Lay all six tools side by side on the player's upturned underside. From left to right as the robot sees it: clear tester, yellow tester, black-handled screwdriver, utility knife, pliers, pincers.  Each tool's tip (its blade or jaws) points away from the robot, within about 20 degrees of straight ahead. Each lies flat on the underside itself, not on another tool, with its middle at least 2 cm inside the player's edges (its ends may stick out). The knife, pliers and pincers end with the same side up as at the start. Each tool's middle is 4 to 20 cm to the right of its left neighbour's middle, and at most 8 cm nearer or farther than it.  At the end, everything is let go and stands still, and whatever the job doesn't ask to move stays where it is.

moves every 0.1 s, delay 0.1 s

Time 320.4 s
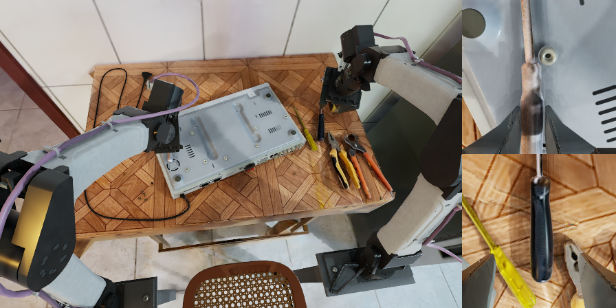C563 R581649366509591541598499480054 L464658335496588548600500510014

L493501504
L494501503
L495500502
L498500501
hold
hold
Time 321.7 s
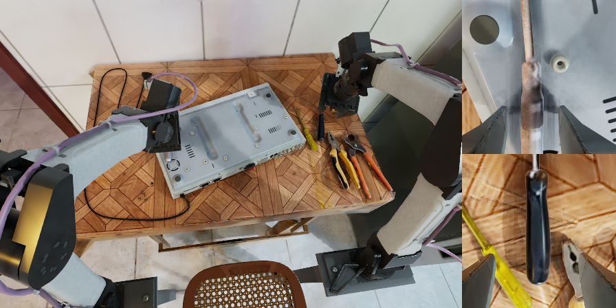C563 R581654364509591540598499481054 L463659335493588548599501512032

R502540486496499500500 L504429514509500497500
R502536489497499500500 L494422503508500498500
R501532489497499500500 L484421494507501498500
R501521493498499500500 L466430478505501499522
R500514497500500500500 L454438467504502499522
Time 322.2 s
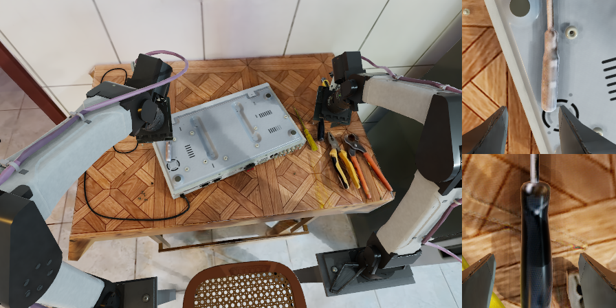C563 R581665364508591541598499482054 L458641332491589546599502514037

R500510496 L447454456502504498534
R501509493 L445470451501506498522
R501510490 L454487452499507499524
R501510490 L464495458498509499512
R501510490 L481496472499510498507
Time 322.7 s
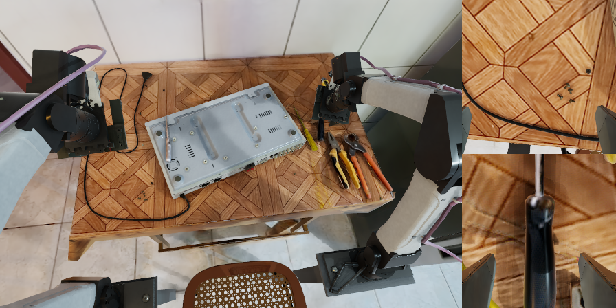C563 R581666366508590543598500482054 L433627315488589545598503520083

R501510490 L492495483500509498500
R501508491 L503495491501509498500
R500505495 L506496493501507498500
R500502498 L507495494502506498500
L506494495502504498500
